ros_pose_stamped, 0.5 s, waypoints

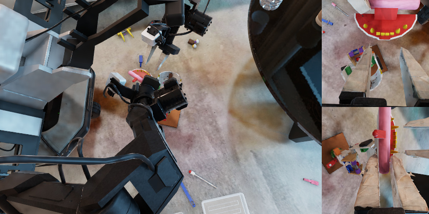R 251 -16 373, -3 75 -67, 44 61 66, 13. L 270 61 368, -41 -59 -70, -80 60 -4, 38. Camera 298 -308 987, 0 33 -94, 100 0 0
right_pose: {position: {x: 0.2509, y: -0.0155, z: 0.3729}, orientation: {x: -0.198, y: -0.891, z: -0.395, w: 0.107}}
right_gripper: {position: 0.0129}
left_pose: {position: {x: 0.2704, y: 0.0613, z: 0.3679}, orientation: {x: 0.403, y: -0.828, z: 0.189, w: 0.340}}
left_gripper: {position: 0.0382}

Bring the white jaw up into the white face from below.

right_pose: {position: {x: 0.2510, y: -0.0145, z: 0.3731}, orientation: {x: -0.197, y: -0.891, z: -0.395, w: 0.107}}
right_gripper: {position: 0.0000}
left_pose: {position: {x: 0.2538, y: 0.0369, z: 0.3370}, orientation: {x: 0.407, y: -0.827, z: 0.188, w: 0.340}}
